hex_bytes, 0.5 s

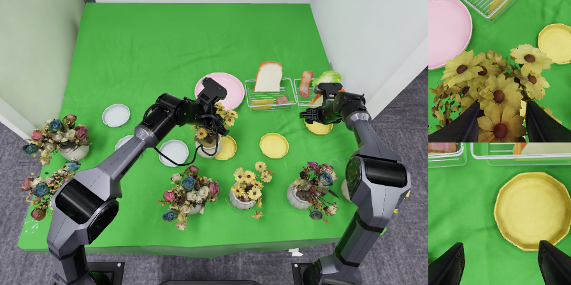R 372 756 503, 0 92 39, 100 -1 0, 61. L 9 639 427, 43 79 43, 72 -1 -69, 36. Camera 855, 1 88 47, 100 -1 0

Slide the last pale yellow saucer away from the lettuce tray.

86B9B78C48018347EC6649298A5964800800800FFF
